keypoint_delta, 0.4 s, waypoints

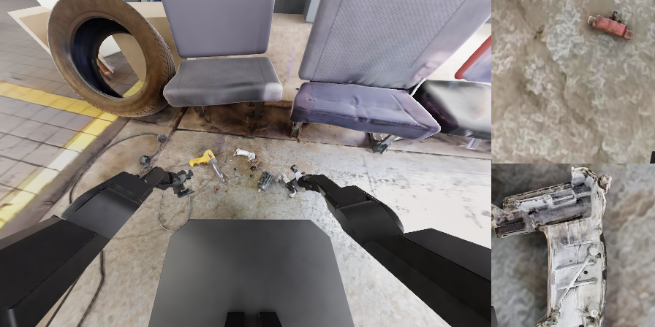R 289 771 323, -25 89 38, 83 0 55, 89. L -305 734 288, 44 88 20, 40 1 -92, 86. Base. Camera 836, 1 86 51, 100 -1 0

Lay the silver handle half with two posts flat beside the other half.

R503511498505499503499500496 L500500500498500505502500496 B500500500
